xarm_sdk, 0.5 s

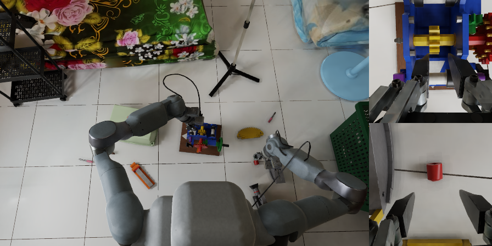R 327 -391 85, 0 0 -100, -18 98 0, 57. L 471 -24 209, -7 -39 -92, -99 13 2, 22. Camera 59 51 1515, 32 0 -95, 0 -100 0
right.set_servo_cartesian([327.0, -390.9, 84.8, 179.8, 0.2, -169.8])
right.set_gripper_position(478)
left.set_servo_cartesian([471.3, -24.1, 209.2, 178.9, -23.4, -97.1])
left.set_gripper_position(188)

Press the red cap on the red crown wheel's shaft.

right.set_servo_cartesian([328.9, -391.8, 73.0, 179.9, 0.3, -169.8])
right.set_gripper_position(488)
left.set_servo_cartesian([471.2, -24.2, 209.1, 178.9, -23.4, -97.1])
left.set_gripper_position(183)
